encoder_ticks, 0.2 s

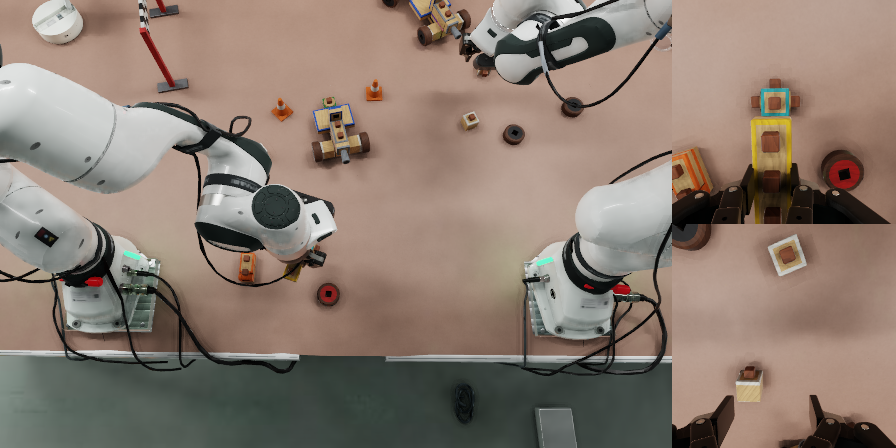R joints -8 9 27 -140 -25 159 -140, 509 -345 108, 21 1 -98, -2 100 0, 67. L joints -34 2 -57 -149 10 151 -81, -7 91 97, 1 -1 -100, -32 -95 1, 31. Camera -264 -1 1123, 31 1 -95, 1 -100 0
1951,2155,2355,460,1764,3862,451,67,1661,2073,1399,347,2158,3765,1131,31

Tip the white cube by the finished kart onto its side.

1938,2177,2308,462,1696,3916,461,67,1670,2073,1391,341,2154,3773,1137,0
